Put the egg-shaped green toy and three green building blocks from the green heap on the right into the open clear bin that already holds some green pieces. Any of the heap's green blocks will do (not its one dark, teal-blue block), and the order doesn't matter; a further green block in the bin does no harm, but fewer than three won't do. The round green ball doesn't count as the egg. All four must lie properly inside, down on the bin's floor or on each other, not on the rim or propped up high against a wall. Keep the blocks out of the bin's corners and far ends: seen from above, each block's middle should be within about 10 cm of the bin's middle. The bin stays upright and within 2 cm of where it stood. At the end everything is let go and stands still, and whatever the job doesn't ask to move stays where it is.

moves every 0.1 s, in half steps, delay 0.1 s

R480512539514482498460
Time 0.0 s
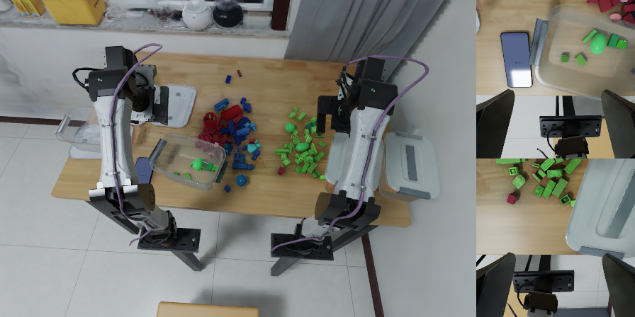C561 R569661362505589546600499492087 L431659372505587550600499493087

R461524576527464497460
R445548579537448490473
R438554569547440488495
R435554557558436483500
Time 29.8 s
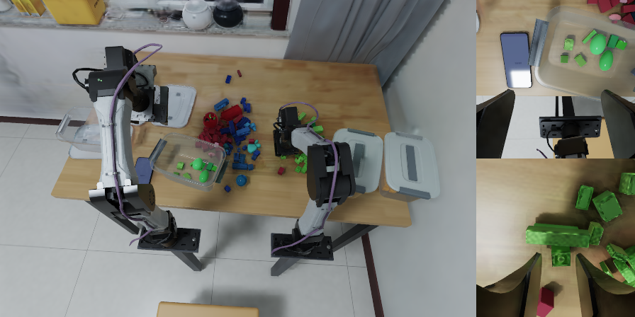C561 R542729385499590543600497508034 L431659372505586550600498493087

R505522491492496497500
R505522491492496497500
R505524491492496497500
R505520491493496499500
R504512494
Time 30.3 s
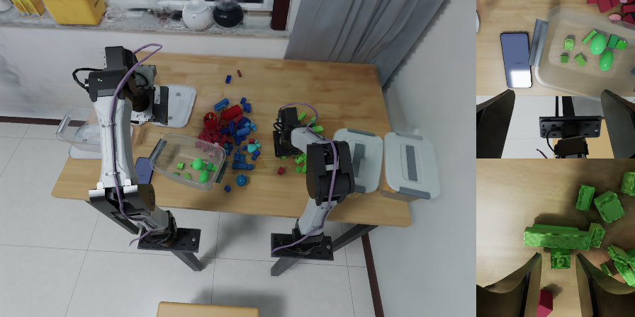C561 R543731385499591541600497509034 L431659372505586550600498493087

R503504497
R498502496
R498502496
R497502497
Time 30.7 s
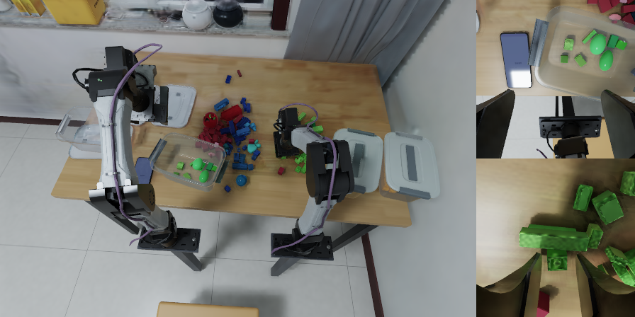C561 R543732385499591541599496510034 L431659372505586550600498493087

R498502496
R498502496
R497502497
R497502497
R498502496
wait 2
R498502496498500501467
R498502496498500501467
R498500496500500500484
R498502496500500500484
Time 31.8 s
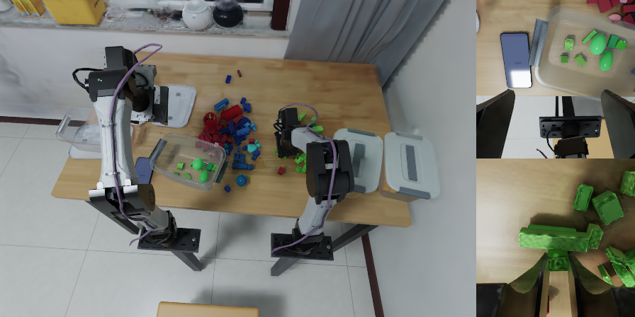C561 R543732385499591541599496510018 L431659372505586550600498493087

R498502496500500500484
R481462495511494504490
R463422495524488509490
R441376480534476513490
R419340470544464516490
R404334461545448517490
R401346454538440516490
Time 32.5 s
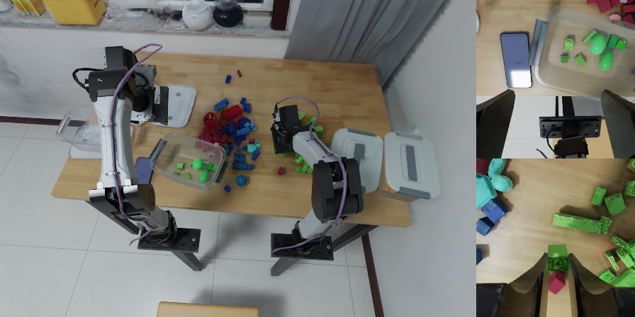C561 R533710383486580558597500524018 L431659372505586550600498493087

R391372445528430514490
R377380445525424511490
R354398446518416512490
R344414444513412510490
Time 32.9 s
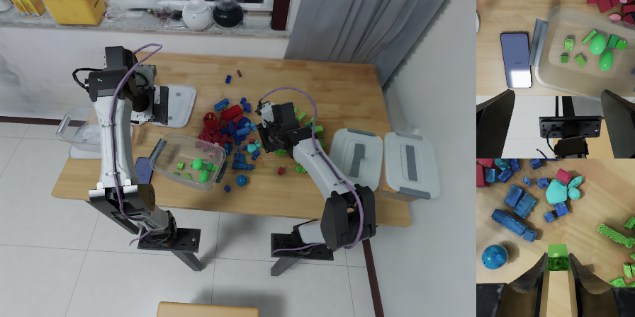C561 R518696376463573558585501553018 L431659372505586550600498493087

R337442438506410508490
R336472434497410503490
R338504434489412500490
R341516432485414500490
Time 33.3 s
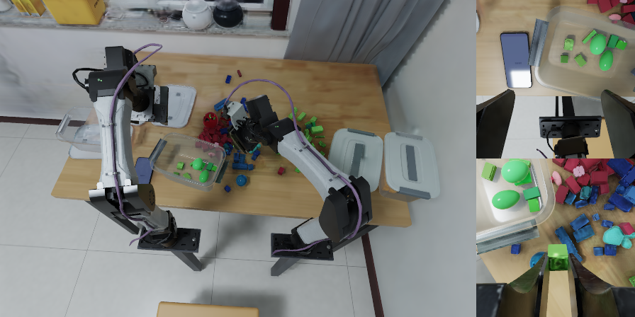C561 R491688368439571536553502585018 L431659372505586550600498493087

R352538441482424499490
R359556446479434498490
R376584452477450493490
R390604454477460488490
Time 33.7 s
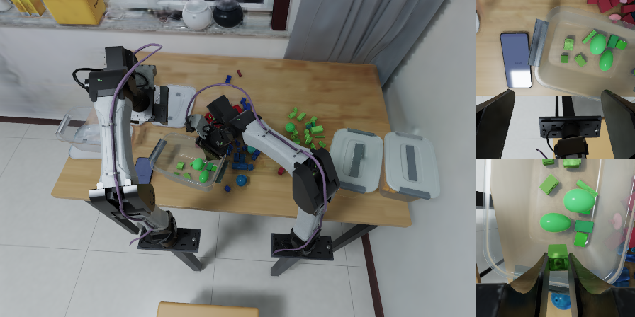C561 R467698361434575504519511598018 L431659372505586550600498493087

R418604462479472487490
R436596469482478488490
R460570478487486490490
R471552484489490494490
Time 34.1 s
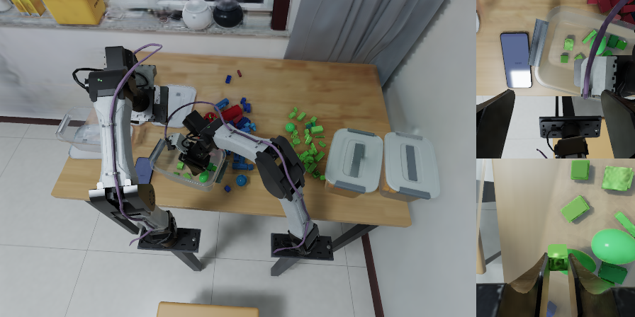C561 R455718356443581486507522597018 L431659372505586550600498493087

R487536499494496496490
R497530512498500495490
R498516510
R494506507
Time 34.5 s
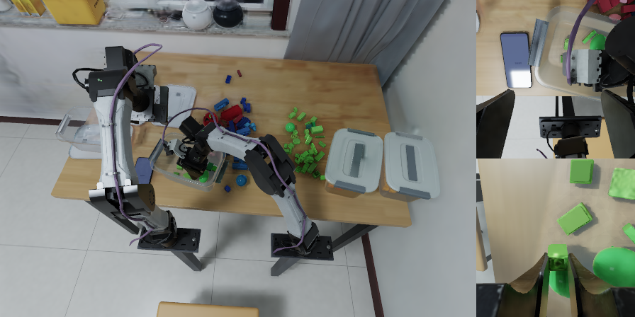C561 R453726356447583482507525596018 L431659372505586550600498493087

R496498506
R496496506
R498498505
hold
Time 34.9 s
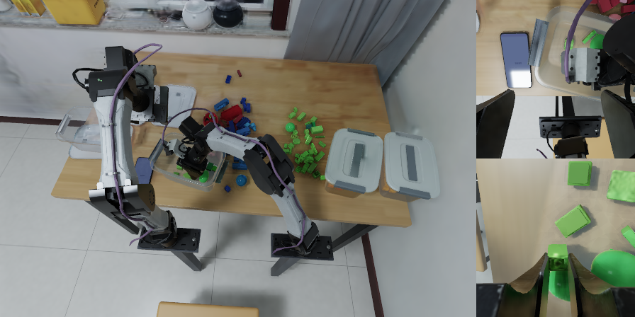C561 R453726356447583482507525597018 L431659372505586550600498493087

hold
hold
R502502499
hold
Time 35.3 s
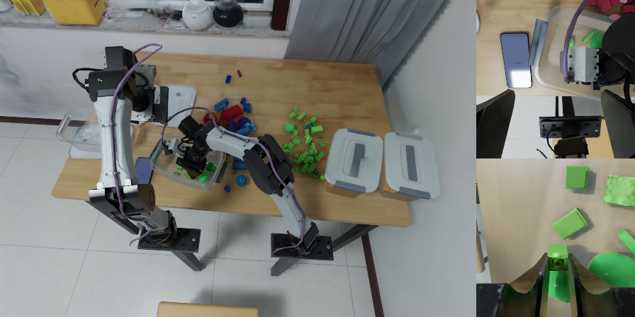C561 R452726357446583483506525597017 L431659372505586550600498493087

hold
hold
R501502502500500500514
R500502500500500500511
R500500500500500500509
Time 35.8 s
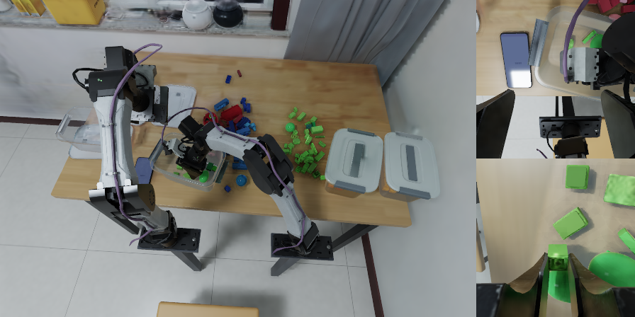C561 R452726357447583482506525597028 L431659372505586550600498493087

hold
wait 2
R508460508508504508500
R515418515515506513500
R548376534519522513500
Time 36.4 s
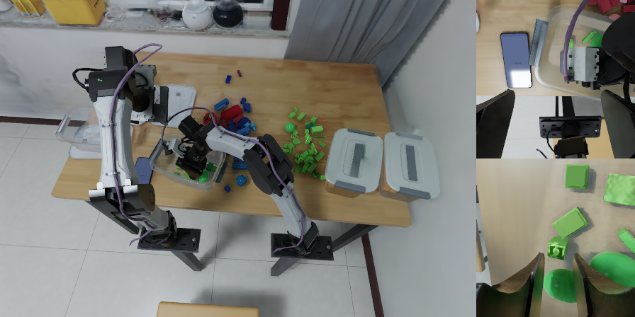C561 R453725357447583483507524597028 L431659372505586550600498493087

R576336550524538516500
R600322563523562514507
R612334567519578509507
R619364568512594503505
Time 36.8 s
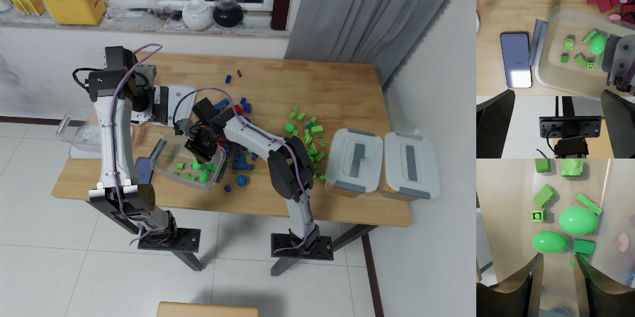C561 R463703367439579504524513596032 L431659372505586550600498493087

R626388567505602502500
R638414575501612502500
R647422586502618504500
R651448595500622504500
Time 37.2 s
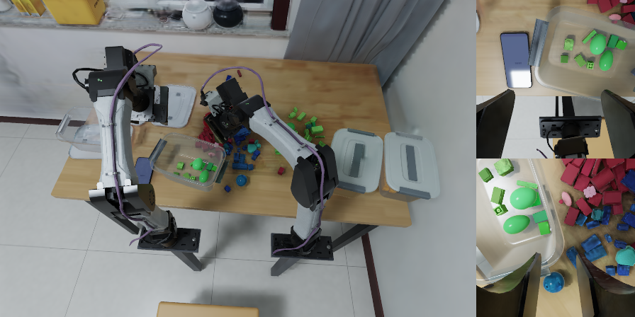C561 R486688381453580538572510568035 L431659372505586550600498493087

R652466602499622503500
R651486600501622502500
R649502601500622500500
R646532600499620498500
